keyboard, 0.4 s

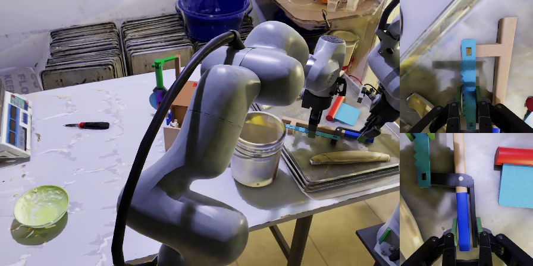R 547 919 1084, -38 91 16, 39 1 92, 32. L 374 901 1084, -2 100 -1, 38 1 93, 25. Camera 966, -1 64 77, 100 1 0

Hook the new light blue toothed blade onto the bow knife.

R> x32 L> x25
